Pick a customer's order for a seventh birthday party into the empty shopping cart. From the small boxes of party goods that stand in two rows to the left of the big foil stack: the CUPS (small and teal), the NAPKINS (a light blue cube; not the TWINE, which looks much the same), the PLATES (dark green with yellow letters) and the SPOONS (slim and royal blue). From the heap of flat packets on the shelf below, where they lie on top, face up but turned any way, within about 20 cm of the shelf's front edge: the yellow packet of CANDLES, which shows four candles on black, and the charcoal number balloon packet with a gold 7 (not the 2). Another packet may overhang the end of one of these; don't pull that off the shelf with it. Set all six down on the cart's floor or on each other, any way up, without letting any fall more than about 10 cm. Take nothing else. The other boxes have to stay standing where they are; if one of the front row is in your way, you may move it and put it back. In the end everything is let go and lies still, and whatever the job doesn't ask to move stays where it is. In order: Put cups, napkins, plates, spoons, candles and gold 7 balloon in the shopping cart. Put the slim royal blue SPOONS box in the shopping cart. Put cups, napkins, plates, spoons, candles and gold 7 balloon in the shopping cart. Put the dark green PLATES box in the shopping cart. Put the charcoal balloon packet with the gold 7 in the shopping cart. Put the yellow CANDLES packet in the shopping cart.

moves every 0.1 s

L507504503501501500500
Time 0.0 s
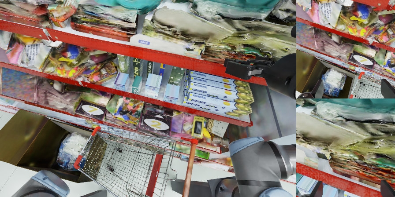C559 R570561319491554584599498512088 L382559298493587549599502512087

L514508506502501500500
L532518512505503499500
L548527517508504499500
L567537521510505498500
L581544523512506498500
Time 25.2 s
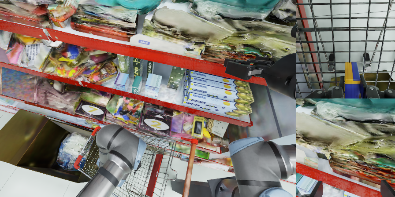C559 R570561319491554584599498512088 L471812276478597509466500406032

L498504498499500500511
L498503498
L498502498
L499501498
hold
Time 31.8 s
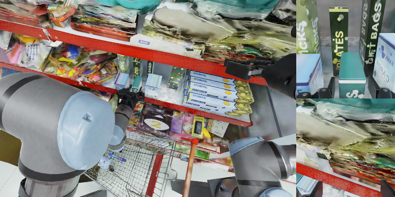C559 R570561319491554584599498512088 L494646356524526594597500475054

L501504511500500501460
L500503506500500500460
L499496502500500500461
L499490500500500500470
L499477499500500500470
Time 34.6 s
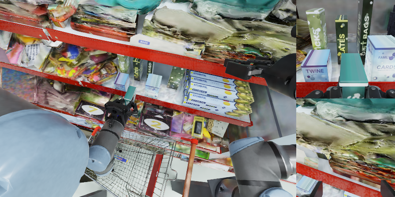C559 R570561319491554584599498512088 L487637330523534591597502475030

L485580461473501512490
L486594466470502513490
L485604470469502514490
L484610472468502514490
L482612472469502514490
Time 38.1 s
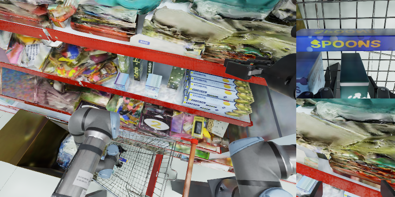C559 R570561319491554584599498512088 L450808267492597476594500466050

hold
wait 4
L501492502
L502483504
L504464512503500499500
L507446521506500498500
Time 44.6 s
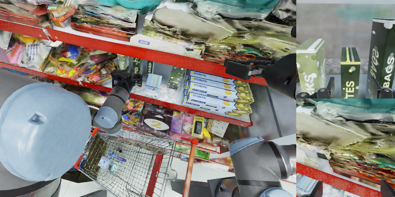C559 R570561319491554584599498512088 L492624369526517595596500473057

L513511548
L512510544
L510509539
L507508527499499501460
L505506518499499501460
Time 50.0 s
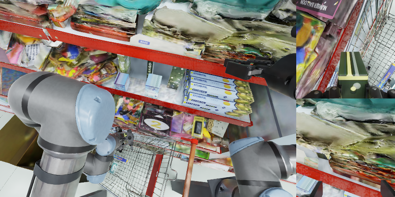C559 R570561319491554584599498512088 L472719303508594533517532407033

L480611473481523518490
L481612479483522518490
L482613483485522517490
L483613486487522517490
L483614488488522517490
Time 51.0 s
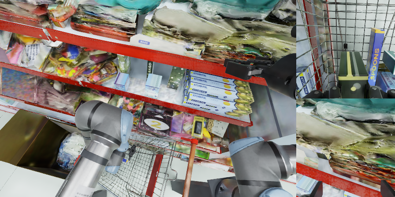C559 R570561319491554584599498512088 L463785296483598509470504405033

L492584494496506505490
L495566495497503503490
L496551496
L497534496499501501520
L498521497499501501520
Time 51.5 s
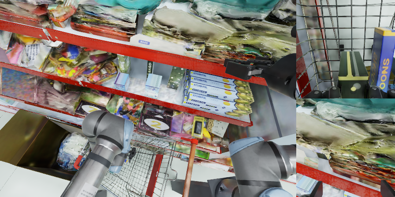C559 R570561319491554584599498512088 L461803295481598507466500406033

L498512497500500501520
L498507497500500501520
L499504497500500501514
L499503497
L499502498
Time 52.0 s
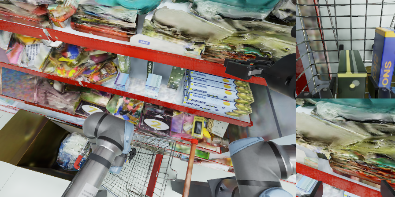C559 R570561319491554584599498512088 L461806295480598508466500406053

L499502499
hold
hold
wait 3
L502491500
L504482499
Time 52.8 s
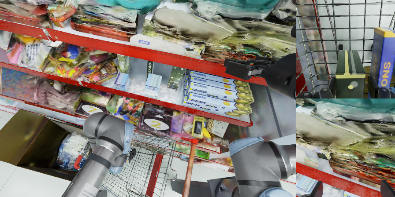C559 R570561319491554584599498512088 L461806294480598507466500406053

L503463499500497497500
L504446500501493494500
L495434506503483487500
L486426512504474480500
L475424519506465475500
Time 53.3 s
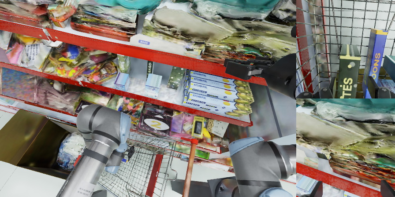C559 R570561319491554584599498512088 L460791294488599506477503403053

L467423525507458471500
L459422531508454469500
L454422536509452468500
L447420541510451468492
L442419545511451468492
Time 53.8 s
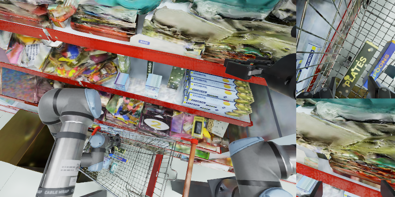C559 R570561319491554584599498512088 L448768303515598515526511404053

L437418549512452470480
L433418553514453472481
L430420555515455474477
L427421556516456476478
L425423557517458478478
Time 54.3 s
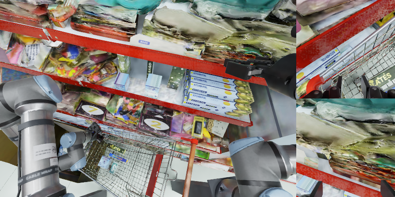C559 R570561319491554584599498512088 L428745319529587539571508430027

L424425558518459480479
L426429555518462482478
L429433552519465483478
L442444542517472487488
L453455533514478489489
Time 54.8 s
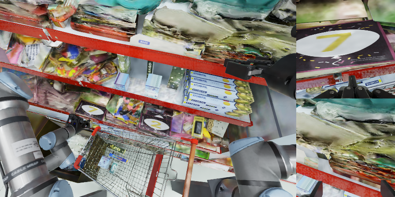C559 R570561319491554584599498512088 L408725335524573564593502463000

L468469522510486493500
L480480514506492496500
L489488508504496498500
L494493505
L497496503
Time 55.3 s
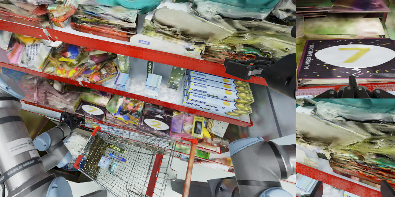C559 R570561319491554584599498512088 L402719339521567571596500471000

L498497502
L499498501
hold
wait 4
L501501499499498496500
L501502499499496493500
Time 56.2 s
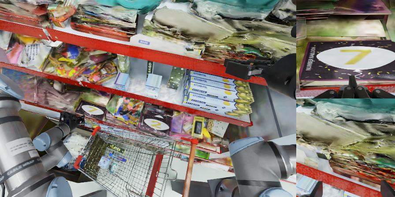C559 R570561319491554584599498512088 L401718339521566572596500472000

L502503498499492483514
L503505497499488475505
L504507495499484465510
L505508494499480458509
L505508494499478453504
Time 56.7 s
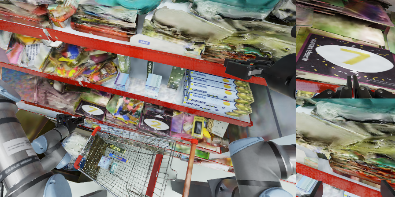C559 R570561319491554584599498512088 L402719339529560575595473485008

L505508493499477450509
L505508493499476449510
L506508493499476448510
L506508493499476448508
L506508493499476448509
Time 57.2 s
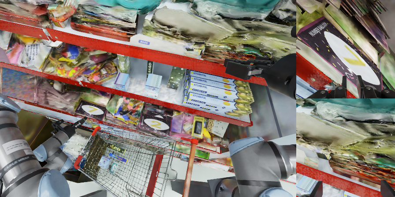C559 R570561319491554584599498512088 L403722337536543583569428507020

L505508493499476449514
L505508493499477449514
L505508493499478452510
L505507493500479455509
L505506494500483463500
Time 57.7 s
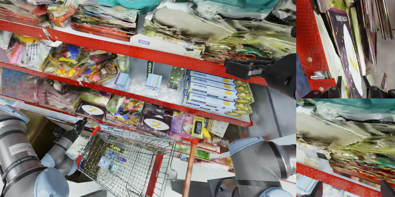C559 R570561319491554584599498512088 L404723336532525591522404519034

L504505494500487470500
L503504496500491480500
L502503497500495488500
L502503498500497494500
L501502499500499497500
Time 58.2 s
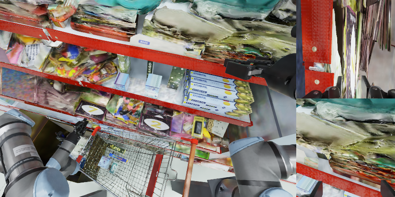C559 R570561319491554584599498512088 L405724335528519594501402520034

L501502499
L501502499
L501501499
hold
hold
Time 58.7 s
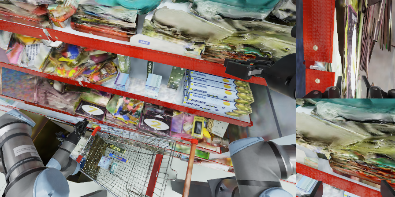C559 R570561319491554584599498512088 L405725334529519594500402520034

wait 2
L501501505
L502502511
L503503516
L504502520
L503501517
L502500512
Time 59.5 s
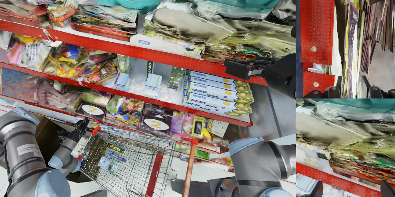C559 R570561319491554584599498512088 L406726338529519594500402520034

L501500508
L500499505
L499499503
L499499502
hold
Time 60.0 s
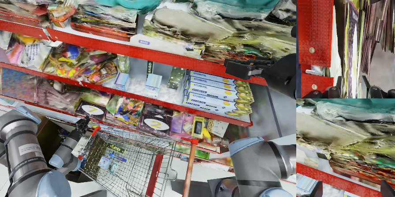C559 R570561319491554584599498512088 L406726340529519594500402520034

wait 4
L501501504
L502502508
L504503513
L505503517
L505504518
L505503518
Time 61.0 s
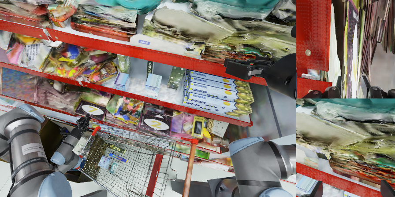C559 R570561319491554584599498512088 L407726344529519594500402520034

L504504514500500500484
L503505509500500500484
L502504505500500500466
L501504502500500500467
L501503500499500500481
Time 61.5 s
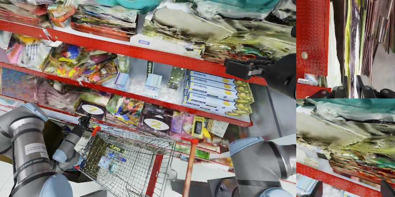C559 R570561319491554584599498512088 L408727347529519594500402519013

L501503499499500500483
L505502495499501499490
L510501490499501499490
L514497480500503499490
L517493471500505500490
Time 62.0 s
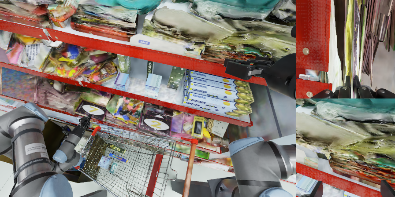C559 R570561319491554584599498512088 L409727345530519594500402520009

L514483461500505500490
L510473455500504500491
L506470457500502500492
L503469461500501500493
L502477472500501500493
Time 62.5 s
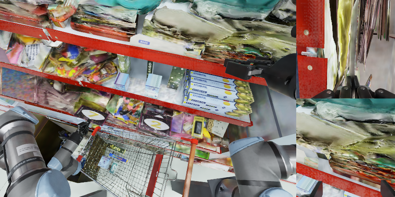C559 R570561319491554584599498512088 L412720333533519592501402520007

L501484482
L501491490
L501495494
L500498497
hold
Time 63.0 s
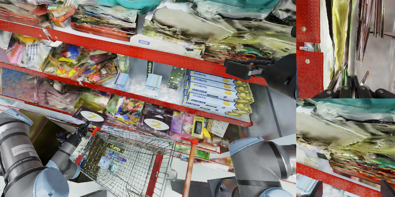C559 R570561319491554584599498512088 L412717330534519592501402520007

hold
hold
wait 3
L503492501498499502493
L505484502495500503493
L515467503489501508493
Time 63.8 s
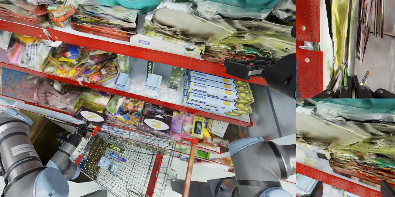C559 R570561319491554584599498512088 L413716329533521592502402522007

L523452503484503512493
L541448499480510515493
L557448494478516517493
L577455487478525518493
L593462481478532517493
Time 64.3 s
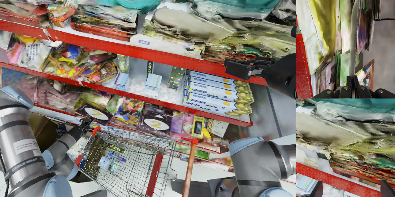C559 R570561319491554584599498512088 L425702329538543581519410539007

L603471472479538517493
L609477465480542516493
L608486454483545515493
L605493445486547514493
L592500440490544512493
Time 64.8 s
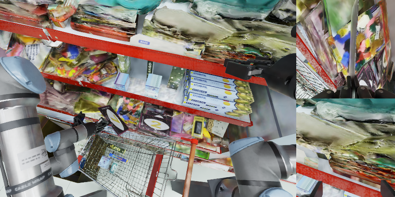C559 R570561319491554584599498512088 L457696319558565549550424541007

L580505439493541510493
L568505434501540506493
L561504430507541503493
L553511421512542499493
L548519413514543497493
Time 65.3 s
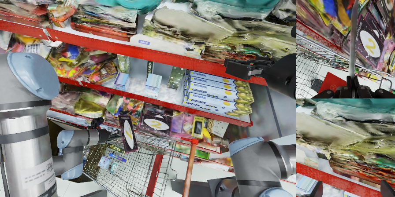C559 R570561319491554584599498512088 L477698299569569522567427514007

L539537409511541497493
L531551408508538498493
L524567418504533499493
L518579428501528501493
L514592446499523502493
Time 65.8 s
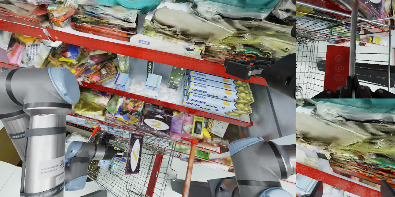C559 R570561319491554584599498512088 L487714274575566500565426483007

L512602460498519503493
L510609473498516504493
L510613483497514504493
L509616490497513505493
L509617495497512506493
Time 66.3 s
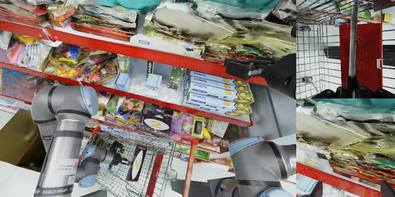C559 R570561319491554584599498512088 L490747266571569486565428474007

L509617499496511506493
L509616502496511506493
L508612504496510506493
L507608506497508505493
L505597505498506504493
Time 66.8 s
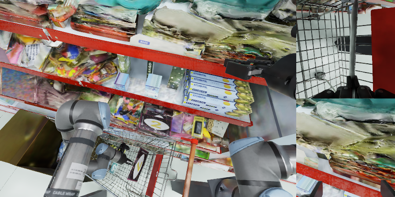C559 R570561319491554584599498512088 L492781267565572476566431470007

L504587504498504503493
L502569502
L501553501
L501535500500501500529
L501521500500500500529
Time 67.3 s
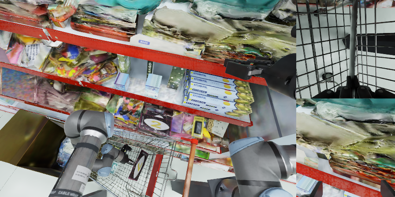C559 R570561319491554584599498512088 L493801267563573473566432469007

L501511500500500500529
L501505500500500500529
L500502500500500500517
hold
hold
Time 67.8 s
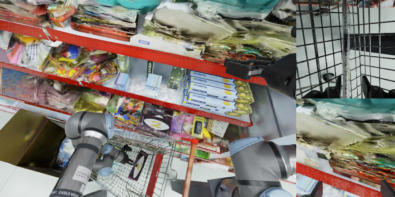C559 R570561319491554584599498512088 L493803267563573473566432469035

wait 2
L495494502
L490488505
L484476509502501502500
L479465515504501503500
L485447523511502510500
L493433530517503516500
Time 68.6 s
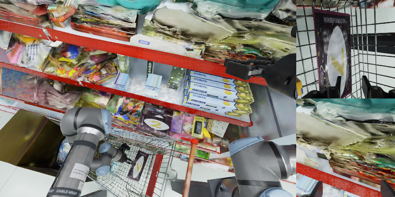C559 R570561319491554584599498512088 L489795270560576475568435466035

L508421536523502520500
L522412538527502522500
L535408539528500521500
L545406539527499518500
L552405536525498515500
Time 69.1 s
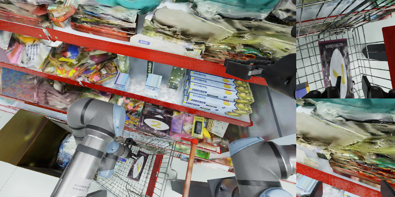C559 R570561319491554584599498512088 L495770281541591495579462452035

L556405533523497512500
L558404529520497510506
L560404525518497508506
L561404522516497506514
L561404520515497505514
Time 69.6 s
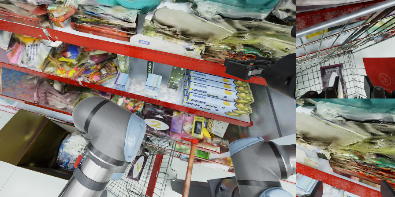C559 R570561319491554584599498512088 L512743290531594515583481448042

L563406521514498503516
L564408523513499502515
L567411527513500500516
L570414531513501499515
L575421536514502498516
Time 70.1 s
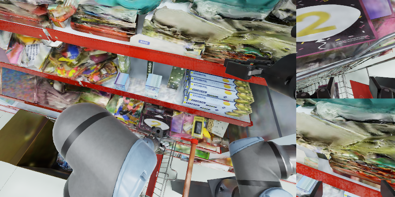C559 R570561319491554584599498512088 L531717297529591528584490447061

L579427540514503498516
L585439543515503498523
L590448545515503498522
L595462540514504499515
L599473535514505500514
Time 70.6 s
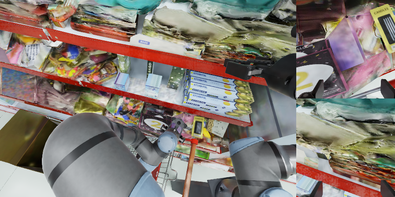C559 R570561319491554584599498512088 L557699310532586541582497443087

L597489522511506502500
L594499511509507502500
L593507503507508504500
L594513498506508504500
L590523492504509507500
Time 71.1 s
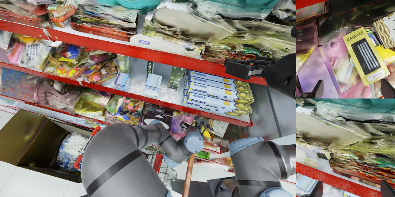C559 R570561319491554584599498512088 L586699314533582546577504437087

L586533487503510509500
L576543482501511512500
L566550478499511515500
L550552476496506519500
L536550475493500522500
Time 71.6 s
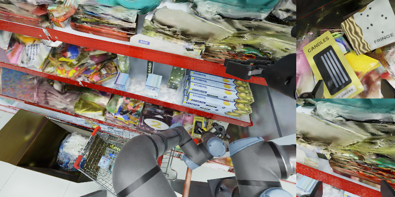C559 R570561319491554584599498512088 L608712309526586543570514429087

L522542478492496522500
L513534482492493520500
L506522487494494514500
L503514492496496509500
L501507495498498505500
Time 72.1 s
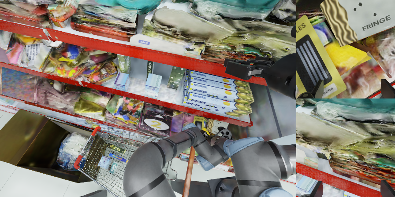C559 R570561319491554584599498512088 L612721304508592537570522432087

L500504498
L500502499
hold
hold
hold
